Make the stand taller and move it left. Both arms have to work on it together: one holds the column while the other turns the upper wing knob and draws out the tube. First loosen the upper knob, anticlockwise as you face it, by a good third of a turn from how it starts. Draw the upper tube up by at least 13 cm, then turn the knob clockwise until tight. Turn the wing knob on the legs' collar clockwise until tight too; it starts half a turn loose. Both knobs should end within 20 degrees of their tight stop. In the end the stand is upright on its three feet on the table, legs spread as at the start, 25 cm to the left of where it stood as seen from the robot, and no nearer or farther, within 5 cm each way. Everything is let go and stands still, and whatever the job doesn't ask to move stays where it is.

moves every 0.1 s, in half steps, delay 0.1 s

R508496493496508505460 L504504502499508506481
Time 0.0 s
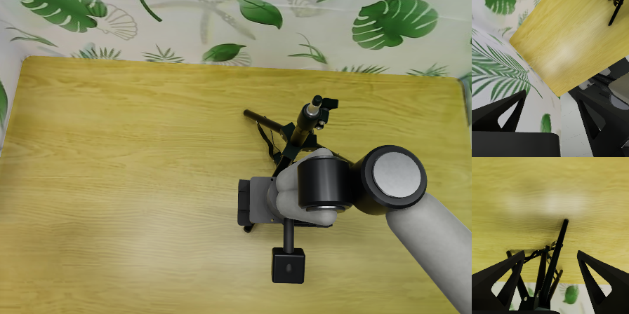C573 R518640271500600500400500503089e576579208 L411573265504596527571516432089e375523185

R518492484490516508460 L508506502499516513481
R527492479488520508463 L513510500495520515491
R520498480489514506484e511426494 L512510497495514511500
R522496481489514506500e505420498 L512510499497514512500
R529488489490520507500 L512510499498520514500
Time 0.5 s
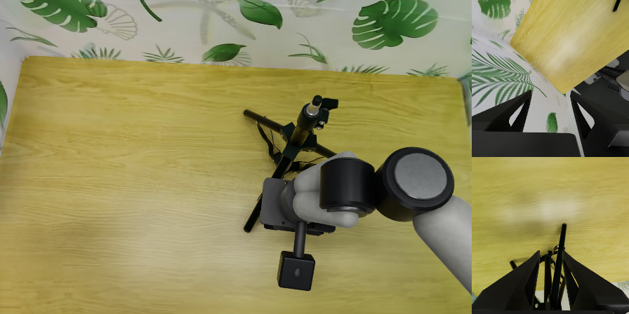C573 R520639266491599493401492514037e578569207 L412575266497597525562522424070e374523188

R536486494489524506500 L515512500497522516500e507498508
R532490488485524509500 L520508500499524517500
R531488490486526511500 L522494510505528518500
R531486494488522508500 L517498506502524514500
R531482499488522508500 L520504500500524515500
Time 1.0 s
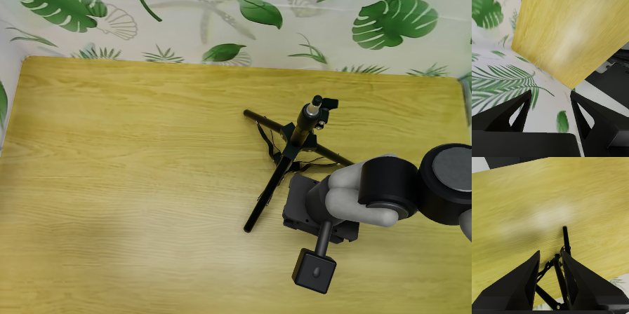C573 R527635264479597485408485535037e577552206 L414579266488596523542526413070e376522190

R528482497488524512500 L520502505501526518500
R528484497490522508500 L519502502500524515500
R528482502490522508500 L518502504502524514500
R525482503488526512500 L520504505503526517500
R525484503490524508500 L519502502502522514500e519484491
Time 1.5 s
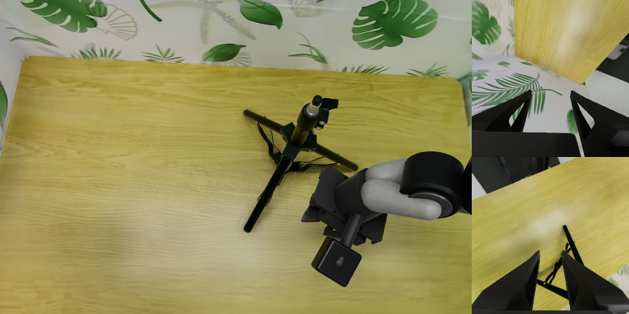C573 R532631264464591480419480555037e575545205 L417581268480594527519531407070e378521190

R523482502490522508500 L521500503502524514500e519482487
R524480505490524513500 L517494512506526516500
R528484506490522508500 L517494512505524513500
R523484506490522508500 L515500505503522512500
R524482505488524512500 L516506503502526514500e517486486
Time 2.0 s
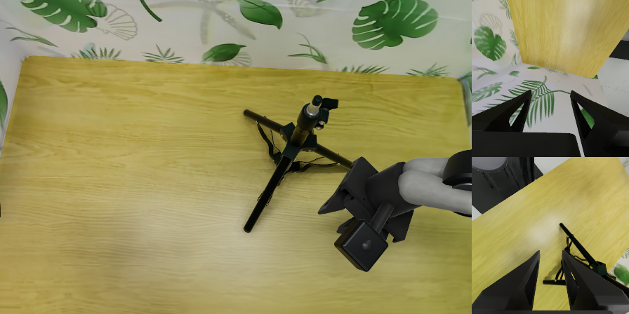C573 R536627265451585481433477571037e574542205 L421582269475591533496533406070e381519189

R527486504490522508500 L519504502502524514500e522482486
R523486506490522508500 L517494510507524514500
R523482506486524511500e501502494 L520494514507528514500
R525486507487520509500e501502494 L515504507504522511500
R518482513491520511500 L516504507506522511500e518486489
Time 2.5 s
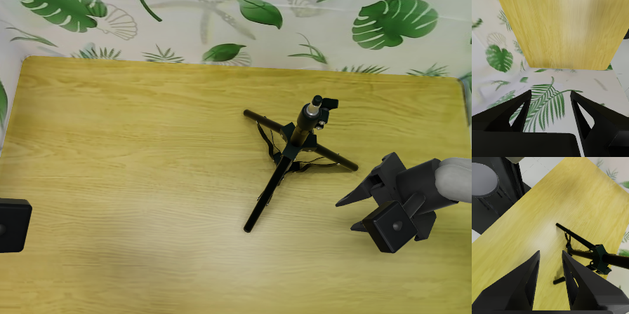C573 R541623267439577483451480585037e574541204 L425585270473588539473532409070e384516187

R520480514490524513500 L523504508507528514500e522484486
R523488506490522508500 L521496507505524513500
R522490505487522509500 L519492511508524512500
R522484510486524511500 L519500511508528512500
R524490509488522508500 L517504506506524511500
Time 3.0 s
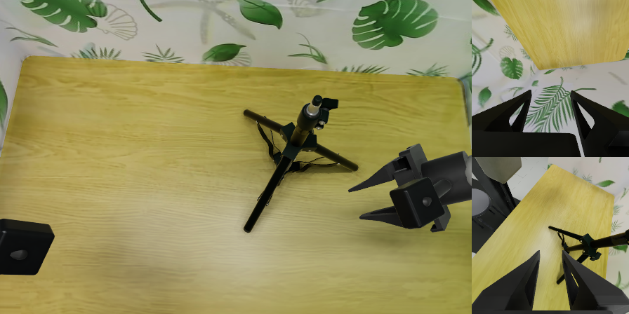C573 R544618271427568490470482594037e574541204 L429586272474584548450531419070e387514186

R523488508487522509500 L521502507506524511500e519486491
R524484511485526513500 L527504508508530512500e522484490
R523488508487522509500 L520500509506524511500
R520486509488522508500 L519498511508524512500
R522482514488526512500 L522500510508528512500
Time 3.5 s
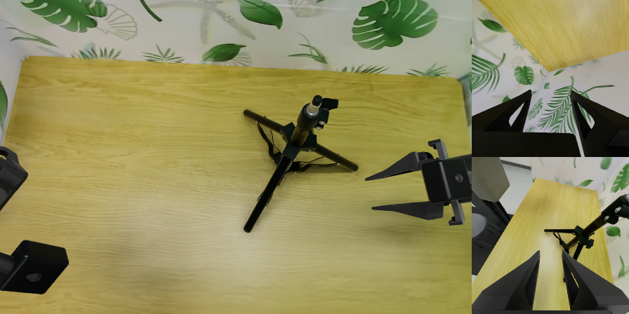C573 R547615273419558498490490599037e574540203 L434588273477579556432528433070e390512185

R521484512490522508500 L519502506505524509500
R519484511489522510500 L523502508507524510500
R520480514487526514500 L526504510509528513500
R519486511489520510500 L522504505507524510500
R519486511488520508500 L523502506507524510500
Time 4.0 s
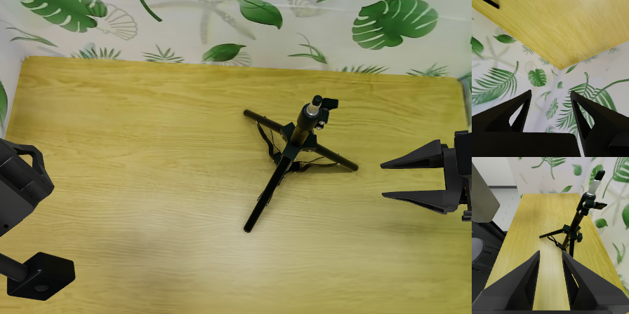C573 R551611277413549510511499599037e573539203 L439590275483575564417524450070e391511186

R519480515486524511500 L527502508508530510500
R517484510489520510500 L523504506507524510500
R516484509491520511500 L521502507507522508500
R517484512488524512500 L528502511508528510500
R515486511489520510500 L523504508507524510500
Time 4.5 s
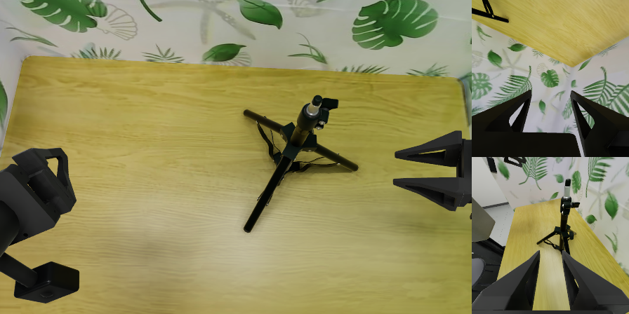C573 R555608281412541522529512595037e572537202 L444591277492570571406519471070e393510188

R512484512489520510500 L525504507509522509500
R512486512488522512500 L528506506509526509500
R512486512489522510500 L528506506507524510500
R512484512489522510500 L525506507507522510500
R510484511488522512500 L530508507509524509500e502500525
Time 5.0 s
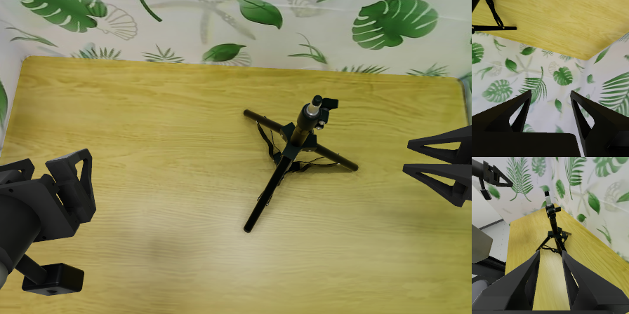C573 R557604284413535534544524587037e571535201 L450591279502564577401512492070e396508192

R512486512488522512500 L531510505509526509500e500502529
R508492506493512506500 L520508500503514503500
R506492505493512506500 L520506500503514503500
R507490508491518509500 L526506505506518505500
R509488509491520511500 L531510505507522508500
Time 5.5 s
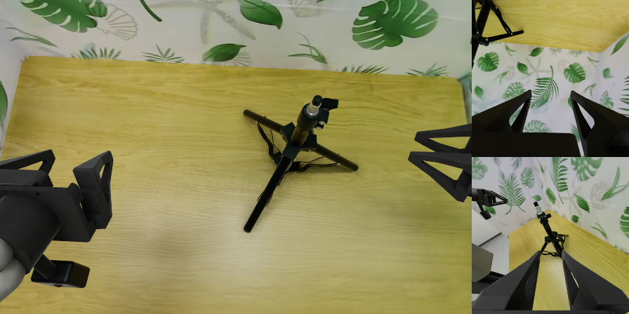C573 R559602287415530544553534578037e570532200 L456593281511559580401507509070e397508197

R508490506492516507500 L525510503506518505500e496506529
R507490508492514507500 L525508503506516505500e491510529
R507490508490516507500 L524510505505514504500
R508490506490516508500 L530504507507516503500
R508490506491516509500 L532506506509518504500
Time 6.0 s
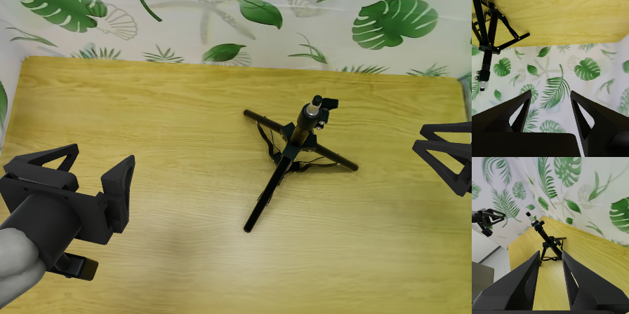C573 R560600289420527553559544567037e569530199 L462595282519556581403500523070e399509204

R507494503496512505500 L524506500505512502500
R504496502494510504500 L522508499503510503500e493512525
R505494502493512506500 L525508503505512504500e490514531
R505492504492514507500 L529508504505512502500
R505492502492514507500 L526508505507512503500
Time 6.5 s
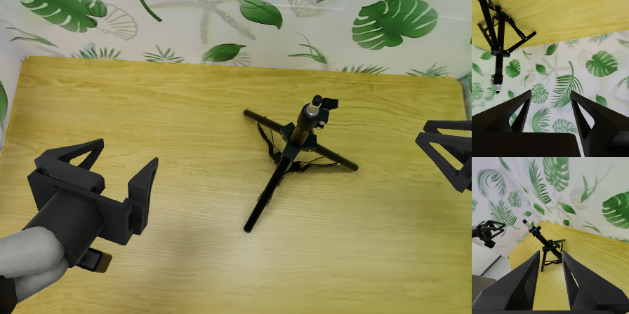C573 R561599291424526559563551559037e569529198 L468597283527553581406496533070e400510211

R506492505492512507500 L532508502506514505500
R505494502494510504500 L523508502505510504500
R504496500 L523506504504508502500e492516527
R503496497 L527506504506508501500e490520531
R505498498 L528510502504508500500
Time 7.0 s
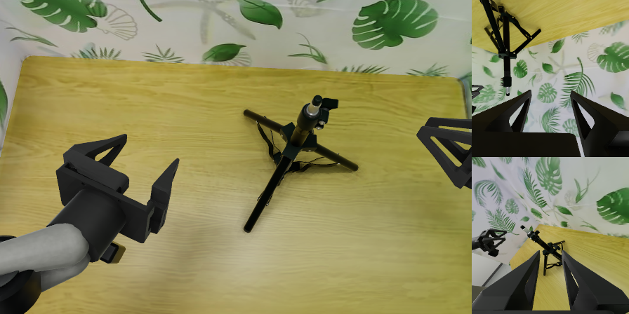C573 R561599291426526563565555553037e568527197 L476598284534549580410492543070e403511217

R505498498 L525510503504506502500
R505498498 L530510501504508502500
R503498497 L532508502505510502500e506516531
L532506502505508502500e501520531
L524508500504506502500
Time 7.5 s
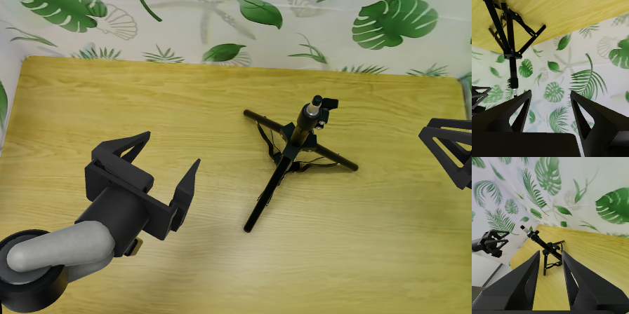C573 R561598291427526563565555553037e568527197 L482600285537546580413488547070e404515224

L524510500
L529508500503504499500
L534506498
L531508499503504499500e506520529
L533508500e505522528
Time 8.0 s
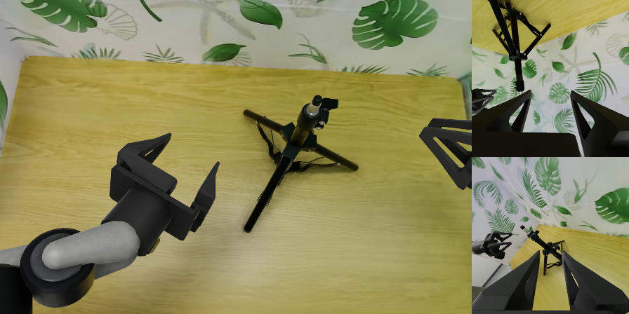C573 R561598291427526563565555553037e568527197 L488602285540545580414487550070e407518231

L530512501500504500500
L532512497502506501500
L529506498503506499500
L530508496
L531506499500500496500
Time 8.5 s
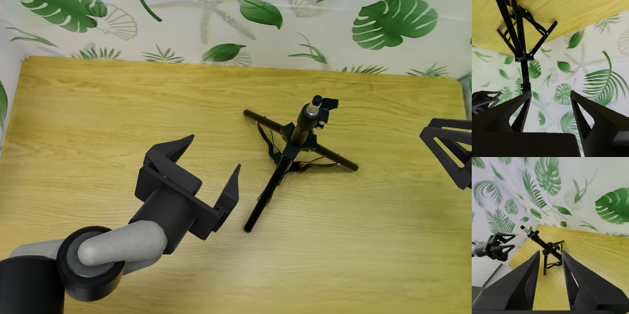C573 R561598291427526563565555553037e568527197 L494606286542545579416487552070e410522237

L534508498e510526526
L533510495e510526526
L530510496499500497500
L530512496
L532508497499500497500
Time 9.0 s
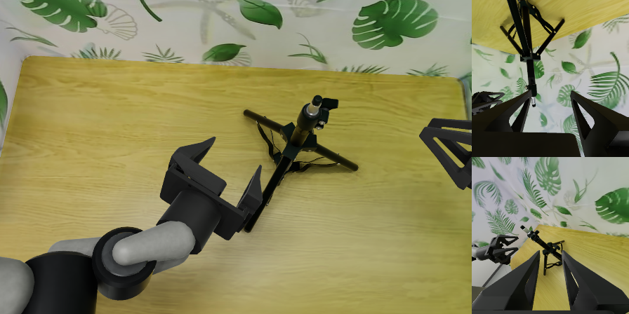C573 R561598291427526563565555553037e568527197 L502608285542544579415489552070e414527242

L529508498498500495500
L528506497498498495500
L521508497497498497500
L522506495495498496500
L519506498495496496500
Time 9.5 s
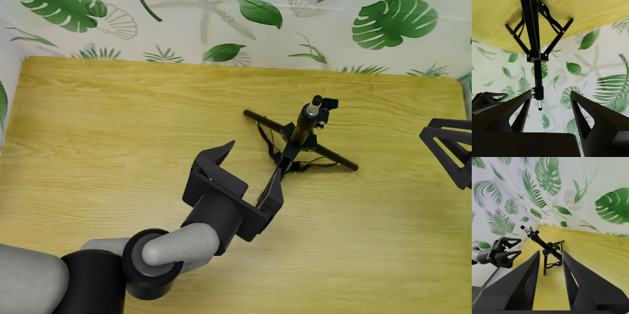C573 R561598291427526563565555553037e568527197 L508610285543545578415492552070e418531246

L518504499
L517504497497498497500
L514504498
L513504500
L513502500497498497500
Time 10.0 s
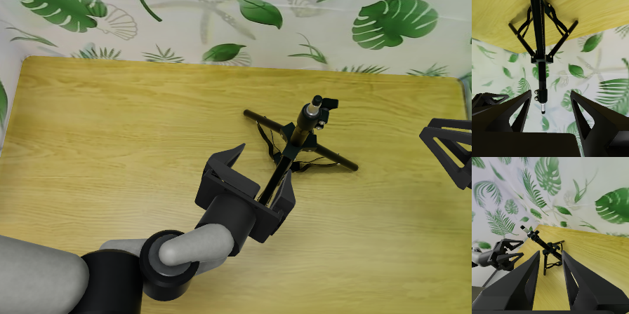C573 R561598291427526563565555553037e568527197 L511612285543545578414494550070e420533248

L512502499
L510502498
L510502498499498497500
L512502499
L512502499497498497500
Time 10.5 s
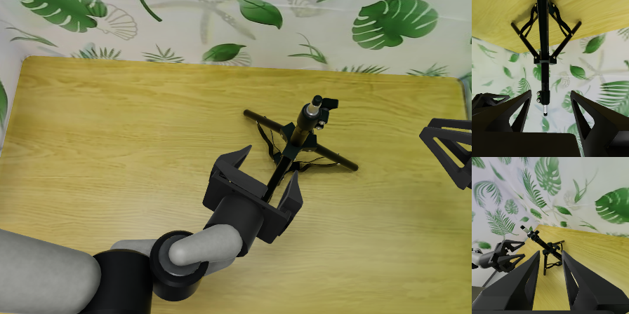C573 R561598291427526563565555553037e568527197 L513613284543545578413497550070e422535249

L512502499
L512502499
L512502499499496497500
L512500499
L510500498
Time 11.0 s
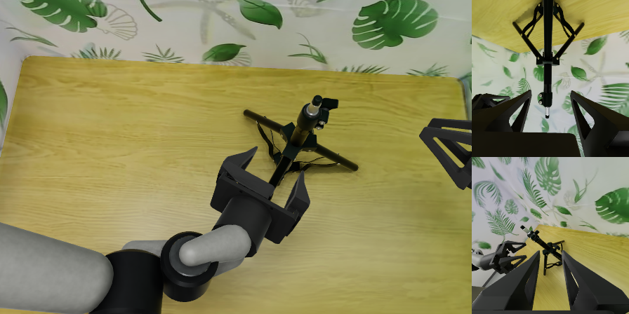C573 R561598291427526563565555553037e568527197 L516613284543546578413498549070e423537250

L504500500
hold
hold
hold
hold
hold
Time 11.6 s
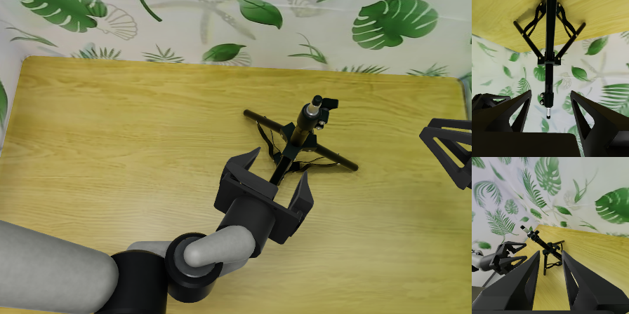C573 R561598291427526563565555553037e568527197 L516613284542546578412499548070e426538251

hold
L509506509498486499500
L518512519501472498500
L527514517503470499500
L528516511500470500500
L526514514501470498500
L526516516503470499500
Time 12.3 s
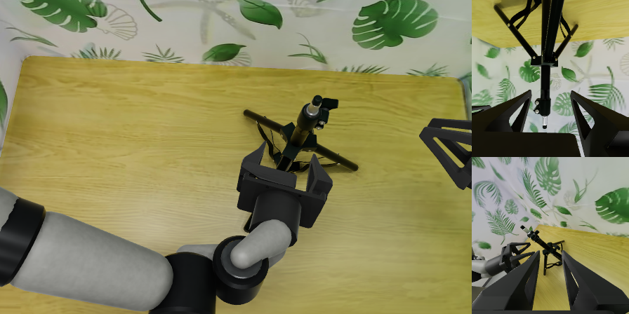C573 R561598291427526563565555553037e568527197 L521616290519544588402499521070e437545254

L520518518502468501500
L521516521501470498500e573516489
L517516521501472498500e568508485
L511512518504478502500
L508510517504482502500
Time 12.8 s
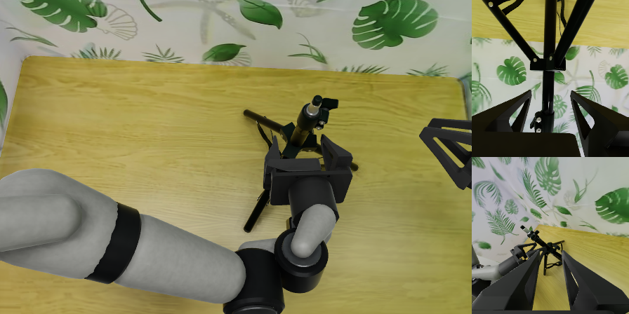C573 R561598291427526563565555553037e568527197 L524619296496543590400500495070e451550253

L502512514502486501500
L499512511500488500500e534494483
L499510511500490500500e537488482
L508498512504494502500
L509498513504492500500
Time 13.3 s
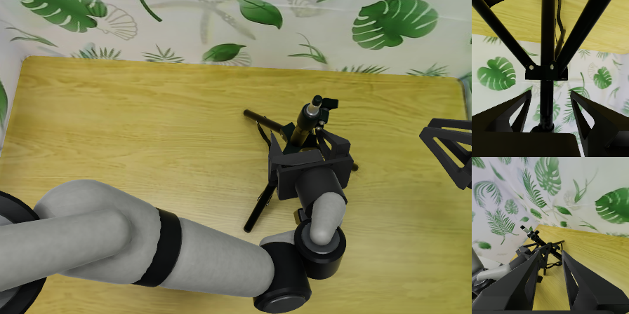C573 R561598291427526563565555553037e568527197 L524623300482542589402499481070e459552250

L503504512502492501500
L501506503
L498504499e510492492
Le510492493
L503494503
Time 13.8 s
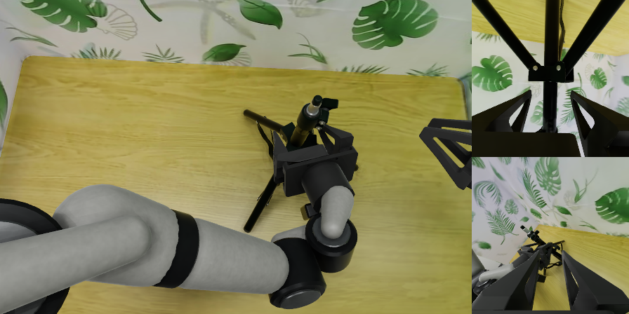C573 R561598291427526563565555553037e568527197 L524624301477543587403499476070e462553249

L502494505
L502494505
L503496503
L501498503
hold
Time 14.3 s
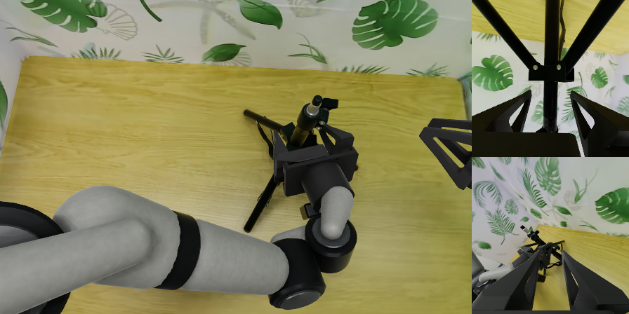C573 R561598291427526563565555553037e568527197 L524623301478542588403499477070e463552248

hold
hold
L502500501500500500460
L500500500500500500460
L500500500500500500460
L501500498500500500466
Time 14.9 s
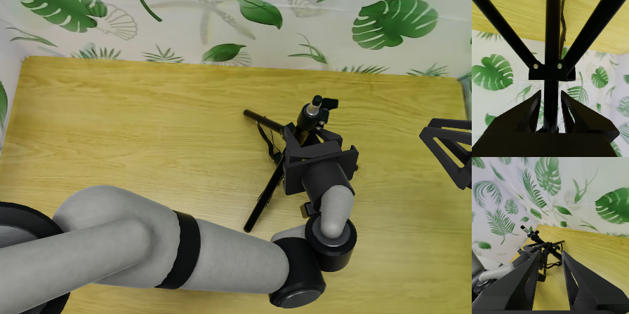C573 R561598291427526563565555553037e568527197 L524623301479542588403499477022e463552248

L501500498500500500479
L500500500500500500479
L501500498500500500479
R488500503496494505500 L498494499
R476500504492490507500 L498488499
R469498506491486509500 L497484501
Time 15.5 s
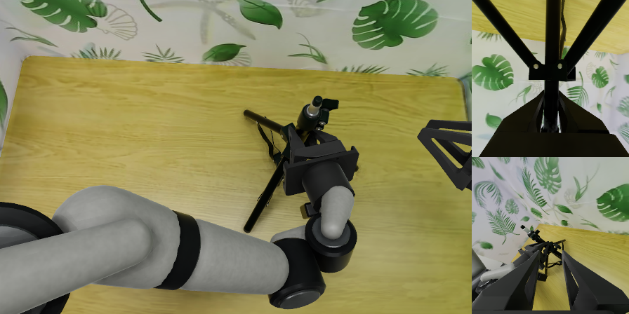C573 R559598291425526560562558553037e568527197 L525623300480542588402499478022e463551248

R469506501489486510500 L496480505501500498490
R479506502492490507500 L494484508e507474490
R481506502493492506500 L488490508502506501490e500468491
R477506503490488507500 L486488507504514500490
R484504501494492504500e507512508 L491494500500512500490e479488508
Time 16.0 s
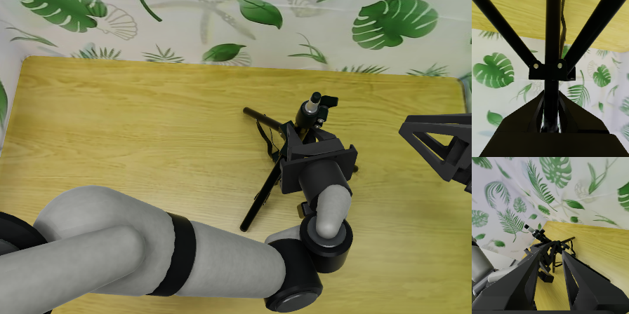C573 R552598292417525551552567553037e569530199 L524621300485542589401499484022e461547247

R484506501494492504500 L482492510503508499490
R478506501490490507500 L482488511503512499490
R480504504495490506500 L485490509503512499490
R481506502493490506500 L482492510503512499490
R477506503490488508500 L481492509503514499490
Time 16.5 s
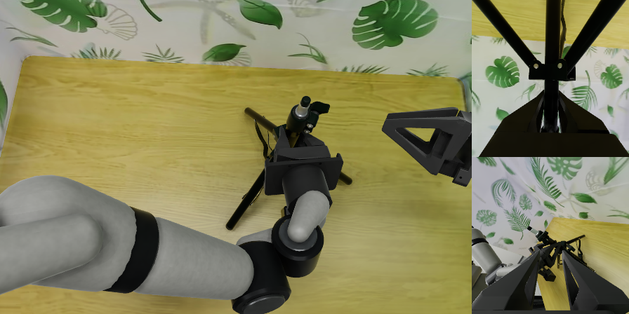C573 R547598293413524543546572552037e571533201 L520621300494542590400499494022e455544249

R472502503490488508500 L477492507503516499490
R473508501490488508500 L478492510503516499490
R481508502493490506500 L484490510503510499490
R481506502492492507500 L483490508502510501490
R478506501490490508500 L484490506503516499490
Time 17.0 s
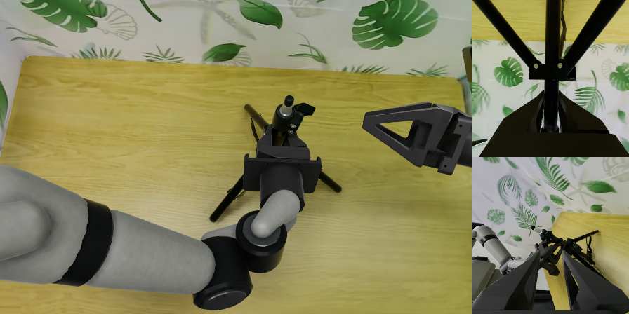C573 R541598293408521533536579550037e574540204 L516621301506543590400499507022e448541250

R472504503491488509500 L480492506503518499490
R474508504491488509500 L476494509503516499490
R481508502492492507500 L482490510503510499490
R481508502492492507500 L485488509501510498490
R479506503490490508500 L487490505501516498490
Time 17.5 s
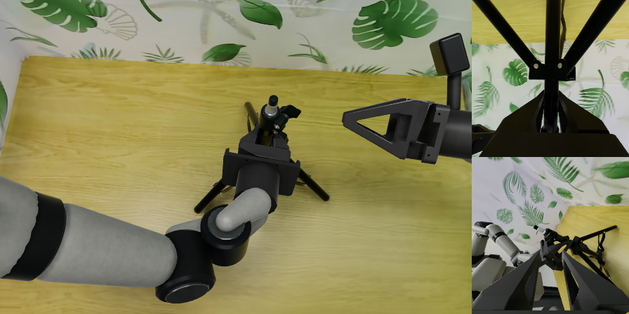C573 R534598294404517521525585546037e576552206 L512621301518543589402500520022e441538251

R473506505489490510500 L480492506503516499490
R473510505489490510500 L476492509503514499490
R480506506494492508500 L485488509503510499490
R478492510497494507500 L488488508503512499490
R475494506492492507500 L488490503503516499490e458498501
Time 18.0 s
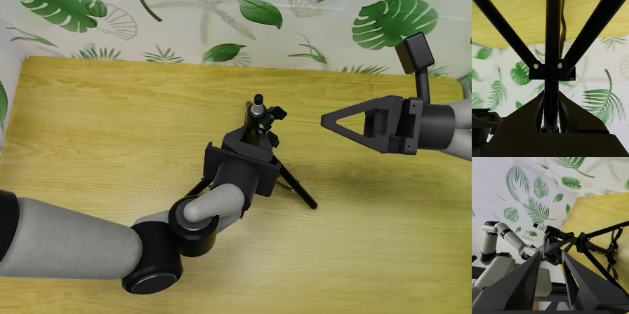C573 R528599294401512512516590540037e577570210 L508621301530543585406500533022e434536250

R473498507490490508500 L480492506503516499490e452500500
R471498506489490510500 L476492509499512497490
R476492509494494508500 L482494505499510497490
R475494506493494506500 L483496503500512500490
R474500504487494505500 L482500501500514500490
